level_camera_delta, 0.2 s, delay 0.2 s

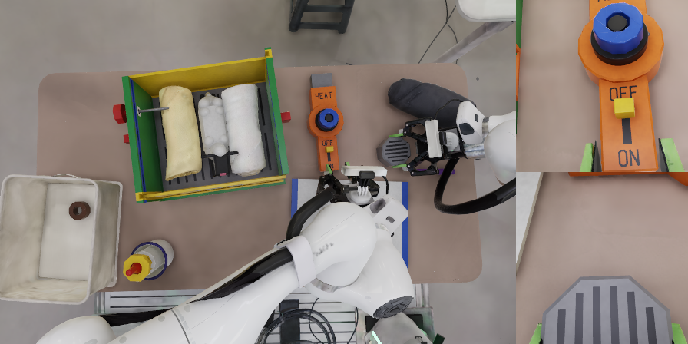R 353 823 99, -69 72 -6, -9 0 100, 75. L 185 745 49, -7 71 70, 100 1 9, 42. Camera 845, -1 100 6, 100 1 0

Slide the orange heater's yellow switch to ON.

R494437503500500500460 L500500500500500500501
